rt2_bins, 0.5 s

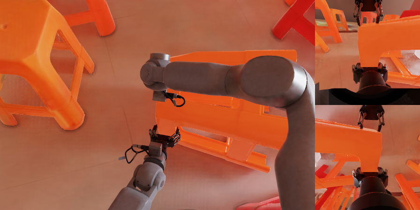R 664 -141 297, 40 -27 -87, 36 92 -12, 80. L 536 -99 159, 76 -38 -53, -39 -91 10, 79. Camera 124 26 1251, 42 -8 -90, -19 -98 0

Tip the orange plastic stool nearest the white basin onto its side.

0 127 129 112 123 127 131 151 126 126 113 124 131 131 149
